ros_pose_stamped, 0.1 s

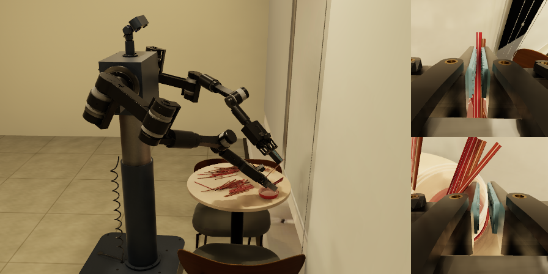R 646 -120 60, 71 29 -64, 38 -93 0, 9. L 665 -100 182, 65 -45 -61, -56 -83 1, 5. Camera 521 -1775 891, -10 93 -34, 99 11 0
right_pose: {position: {x: 0.6463, y: -0.1199, z: 0.0599}, orientation: {x: -0.888, y: -0.173, z: -0.418, w: 0.080}}
right_gripper: {position: 0.0085}
left_pose: {position: {x: 0.6646, y: -0.1000, z: 0.1822}, orientation: {x: 0.859, y: -0.260, z: 0.420, w: 0.135}}
left_gripper: {position: 0.0052}

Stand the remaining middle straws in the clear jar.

right_pose: {position: {x: 0.6463, y: -0.1202, z: 0.0597}, orientation: {x: -0.888, y: -0.173, z: -0.418, w: 0.080}}
right_gripper: {position: 0.0033}
left_pose: {position: {x: 0.6661, y: -0.1013, z: 0.1575}, orientation: {x: 0.849, y: -0.268, z: 0.435, w: 0.138}}
left_gripper: {position: 0.0006}
